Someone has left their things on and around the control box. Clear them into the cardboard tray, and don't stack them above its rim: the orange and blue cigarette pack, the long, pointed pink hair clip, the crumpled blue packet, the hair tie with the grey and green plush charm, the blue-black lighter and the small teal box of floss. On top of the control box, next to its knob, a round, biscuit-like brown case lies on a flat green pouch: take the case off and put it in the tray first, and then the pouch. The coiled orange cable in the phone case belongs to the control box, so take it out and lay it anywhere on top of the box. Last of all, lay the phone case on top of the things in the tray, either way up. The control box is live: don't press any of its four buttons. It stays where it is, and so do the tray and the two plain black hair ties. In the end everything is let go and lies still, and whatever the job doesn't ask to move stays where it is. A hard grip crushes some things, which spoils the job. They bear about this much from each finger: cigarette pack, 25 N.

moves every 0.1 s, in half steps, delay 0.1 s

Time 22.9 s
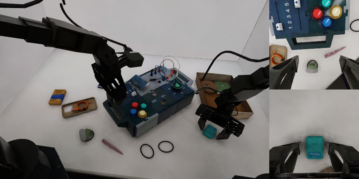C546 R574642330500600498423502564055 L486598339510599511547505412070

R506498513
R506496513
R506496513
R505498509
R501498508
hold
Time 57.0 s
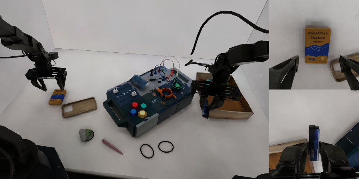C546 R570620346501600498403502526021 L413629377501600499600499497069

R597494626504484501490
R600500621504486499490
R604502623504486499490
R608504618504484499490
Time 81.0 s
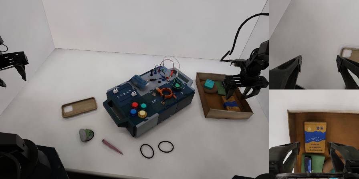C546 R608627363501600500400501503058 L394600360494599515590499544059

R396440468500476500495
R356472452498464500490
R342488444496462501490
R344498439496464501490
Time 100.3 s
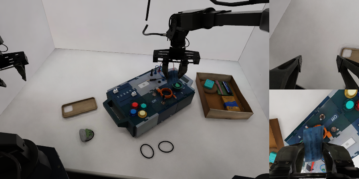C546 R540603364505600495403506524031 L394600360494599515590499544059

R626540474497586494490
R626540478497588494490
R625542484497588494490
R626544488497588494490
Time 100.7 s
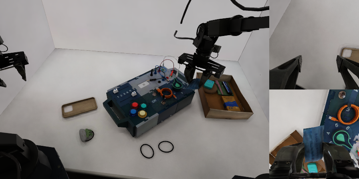C546 R565610361504600492437509578031 L394600360494599515590499544059

R626548494497588496490
R627554496495588497490
R607566497493572497490
R583574502495558497490
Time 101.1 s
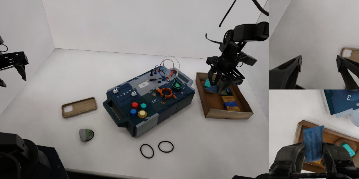C546 R584616362502600490482510598031 L394600360494599515590499544059

R540586500498532498490
R507596495498512498490
R491584491
R488570484
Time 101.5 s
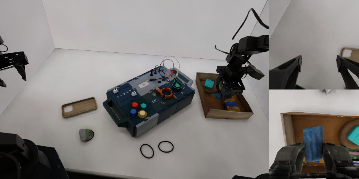C546 R593629364501600491503509600030 L394600360494599515590499544059

R487552482494496501490
R487540482496496501490
R487526482496496501514
R487522480494496501513
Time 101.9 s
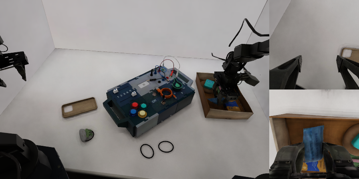C546 R592636364501600491504509600031 L394600360494599515590499544059

R489520479494496501510
R489514481494496501500
R490512483494498501500
R491512481494496499500
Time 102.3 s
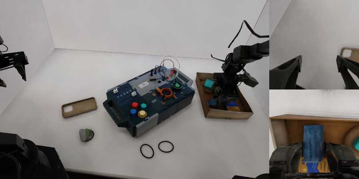C546 R592637364500600491503509600042 L394600360494599515590499544059

R492508487
R495506491
R497504496
hold
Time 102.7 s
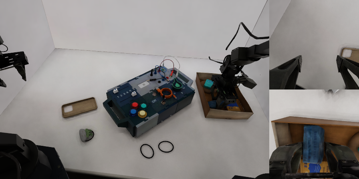C546 R591638362501599489502511599042 L394600360494599515590499544059

hold
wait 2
R500466500
R500434500
R498388502
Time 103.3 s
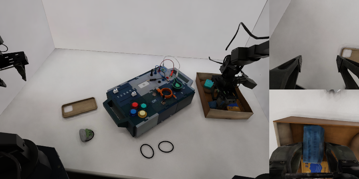C546 R591637361501599488502512599042 L394600360494599515590499544059

R495358505504496501500
R460380492507470505528
R431412482509446509528
R396448466510424513516
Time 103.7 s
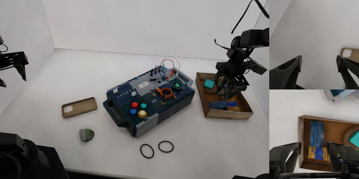C546 R587618359501599488491512599060 L394600360494599515590499544059

R380464454510412513500
R376472453512408514500
R374476453512408514500
R375478459512410512500
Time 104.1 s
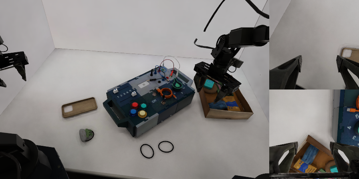C546 R566613351498600493440504580069 L394600360494599515590499544059

R375480459512410512500
R373484461512408512500
R372486464512408514500
R372494466512408514500
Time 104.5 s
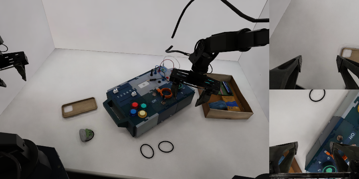C546 R544610343493600497406495534069 L394600360494599515590499544059

R372498468514410514500
R368502468514410514500
R367504471514410512500
R364502479514410514500
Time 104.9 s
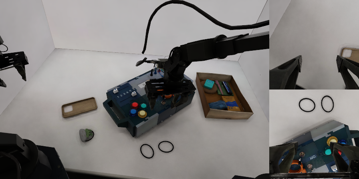C546 R520611335487599498406487469069 L394600360494599515590499544059

R362500483516408516500
R361500486516410516500
R359500488516410516500
R357504490517410518500
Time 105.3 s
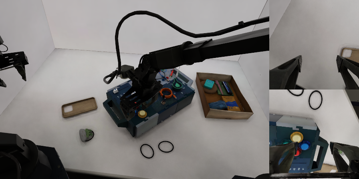C546 R500612331481598497435485425069 L394600360494599515590499544059

R355510488517410520500
R355512492519412520500
R353514493519412520500
R362518493517418520500
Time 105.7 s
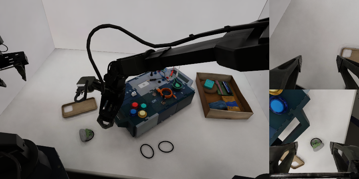C546 R476616329475597494488491401069 L394600360494599515590499544059

R370522494515424520500
R409538499510452515500
R446554502505476509500
R471532506503492508500
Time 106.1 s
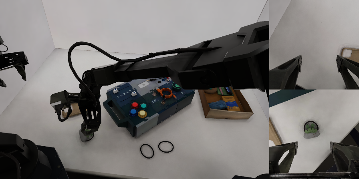C546 R458626327471595490530499405069 L394600360494599515590499544059

R481504509503498508500
R481486511503500508500
R485486508501500506500
R485484508501500506500
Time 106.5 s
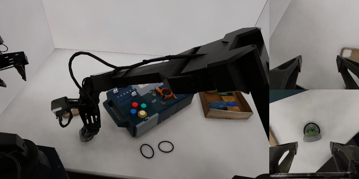C546 R457628327471595490531499405069 L394600360494599515590499544059

R487484508
R491488505
R492490503
R497492505
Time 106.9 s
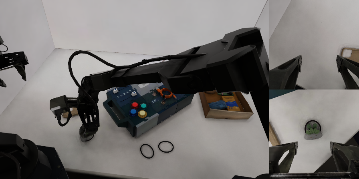C546 R456627327469595490531500405069 L394600360494599515590499544059

R496494503
R501496504
R501496504
R500496502
hold
R500496502
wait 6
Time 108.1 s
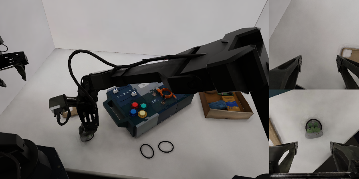C546 R455627328468594490531501405069 L394600360494599515590499544059

hold
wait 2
R502532500500498500500
R502562502500496498500
R504578501
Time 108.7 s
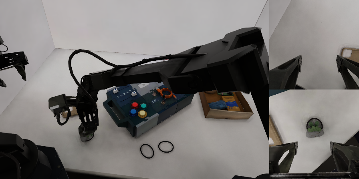C546 R455627328467594491532502405069 L394600360494599515590499544059

R508584499
R504564499
R502550498
R504534497
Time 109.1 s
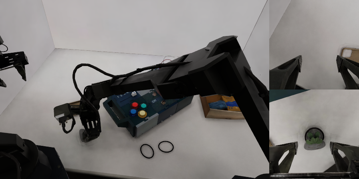C546 R455637328468594490533501406069 L394600360494599515590499544059

R504524499
R504520499
R504518499
R504518499
R504518497
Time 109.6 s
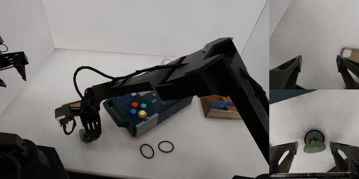C546 R455639328468594490533501406069 L394600360494599515590499544059

R502512500
R500506500
hold
hold
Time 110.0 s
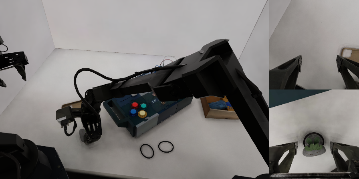C546 R456641328469595490533501406069 L394600360494599515590499544059

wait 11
R500500500500500500460
R500500500500500500460
R500500500500500500460
R500500500500500500463
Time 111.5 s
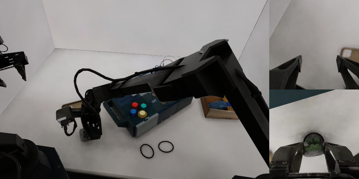C546 R456641328469595490533501406036 L394600360494599515590499544059

R500500500500500500465
R500500500500500500465
R500500500500500500465
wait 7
R500468500
R500436500
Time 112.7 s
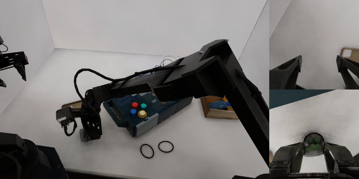C546 R456641328469595490533500406035 L394600360494599515590499544059

R524398497500508502490
R544376494502516502490
R583380486502528502490
R610392480500536500490
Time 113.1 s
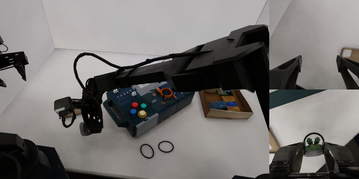C546 R461626327469595491528500404035 L394600360494599515590499544059

R633418481500544500490
R645440483500548498490
R656470490500552498490
R659488494500554498490
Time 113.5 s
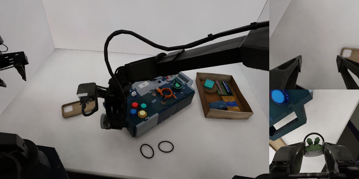C546 R483612324467595500501500400035 L394600360494599515590499544059

R662502501498556498490
R663508507497556496490
R662514515497556496490
R661520522497558496490
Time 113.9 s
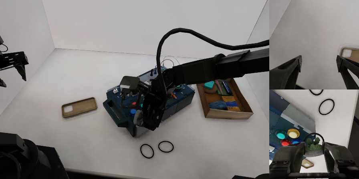C546 R511611326470595511468500405035 L394600360494599515590499544059

R658522532497560496490
R655524537495558497490
R650522547495558497490
R647524552495558497490
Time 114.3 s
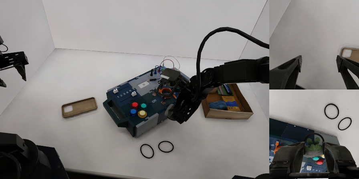C546 R538612333476595521436501423034 L394600360494599515590499544059

R642524561496558499490
R637526567496556499490
R629522583496556499490
R624520591496556499490
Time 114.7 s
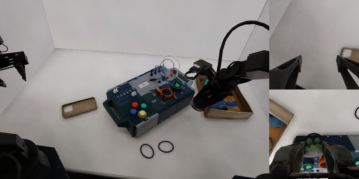C546 R562615346485595527414501450034 L394600360494599515590499544059

R617520598496554499490
R615522601498552498490
R601536597498544498490
R588552591498540498490
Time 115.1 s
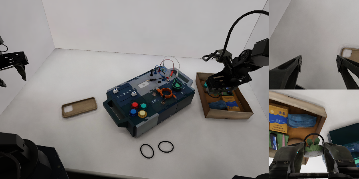C546 R583618363495595529402501481034 L394600360494599515590499544059

R553574561498526498490
R525590533500512498490
R504582514
R497564507
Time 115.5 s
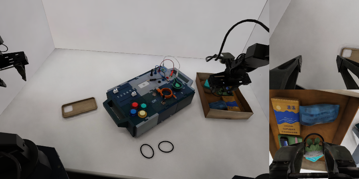C546 R592630373500596529400501496034 L394600360494599515590499544059

R495544505
R492532503
R492520501500500500515
R492510501500500500515
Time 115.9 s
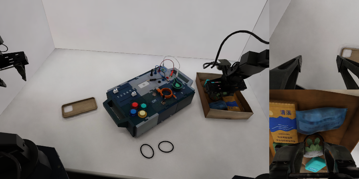C546 R593637374501596529400502497035 L394600360494599515590499544059

R492506501498498500512
R492504501
R490506499
R492504499
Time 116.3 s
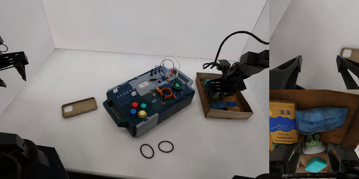C546 R592637374500596529400501497047 L394600360494599515590499544059

R494504499
R496502499
hold
hold
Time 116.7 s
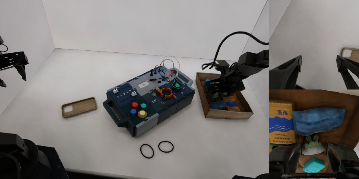C546 R592638374500596528400501496047 L394600360494599515590499544059

hold
hold
R499472496
R501442492
R499392494
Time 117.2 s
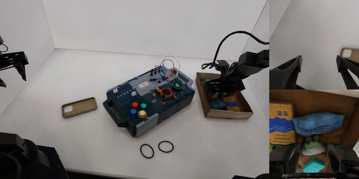C546 R591636373500596527400501496047 L394600360494599515590499544059

R497362492
R464374489504488499476
R434394491506476497476
R393420489505460495486
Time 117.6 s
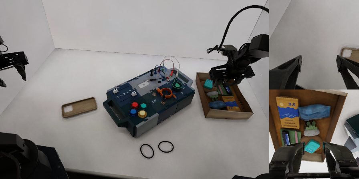C546 R588617372499596528400501493032 L394600360494599515590499544059

R370438482503452495500
R357466476501448496500
R353484474501446496500
R353498473503446495500
